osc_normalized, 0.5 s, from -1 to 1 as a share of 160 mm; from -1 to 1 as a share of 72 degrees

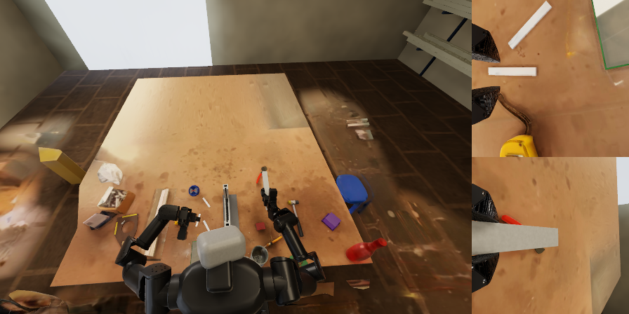R 585 -306 133, 89 -5 -45, -6 -100 -1, 36. L 420 209 63, 25 -6 -97, 21 98 -1, 29. Camera -49 -51 1307, 63 -3 -78, -6 -100 -1

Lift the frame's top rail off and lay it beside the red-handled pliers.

[0.185, -0.500, -0.399, 0.002, -0.007, -0.028, 0.46, -0.013, -0.014, -0.006, -0.001, 0.005, -0.003, 0.38]
